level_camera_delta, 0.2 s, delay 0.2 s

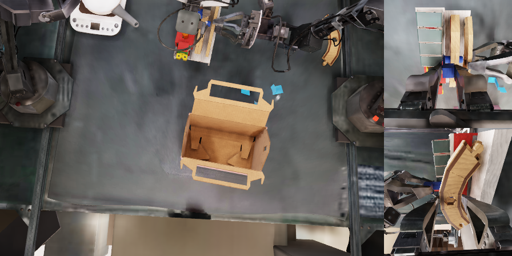R 75 814 446, -98 -1 20, 0 100 2, 34. L 26 770 453, 3 100 1, 98 -2 -20, 18. Camera 928, 1 98 20, 100 -1 0

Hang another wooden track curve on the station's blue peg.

R498502504499501500466 L500500500500500500482
